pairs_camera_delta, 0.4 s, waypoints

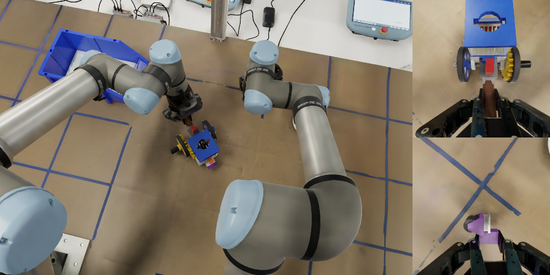R 158 -136 1026, -1 32 95, 42 86 -28, 35. L -69 -64 946, 12 50 86, -86 48 -16, 23. Camera 972, 0 -31 -95

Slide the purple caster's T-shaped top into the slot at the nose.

R: position x=+1 y=-9 z=-26 rotation rx=+0.3 ry=+0.1 rz=+0.0 grip=-26 | L: position x=+0 y=+0 z=+0 grip=-22
